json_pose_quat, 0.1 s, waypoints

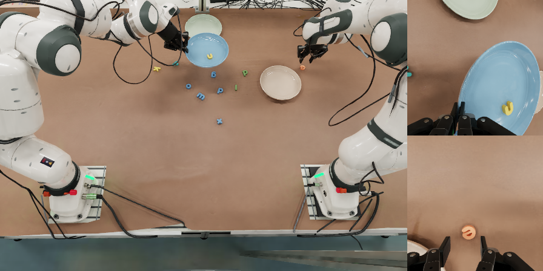R 583 -503 57, 0 0 -100, -1 -100 0, 46. L 573 83 145, 0 -52 -85, -1 -85 52, 6. Camera -264 29 1087, 40 -2 -92, -2 -100 1
{"right": {"position": [0.583, -0.503, 0.057], "rotation": [0.002, -1.000, 0.004, 0.000], "gripper": 0.046}, "left": {"position": [0.573, 0.083, 0.145], "rotation": [0.270, 0.963, -0.004, 0.000], "gripper": 0.006}}

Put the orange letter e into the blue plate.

{"right": {"position": [0.581, -0.505, 0.028], "rotation": [0.002, -1.000, 0.004, 0.002]}, "left": {"position": [0.573, 0.083, 0.144], "rotation": [0.271, 0.963, -0.006, -0.002], "gripper": 0.000}}
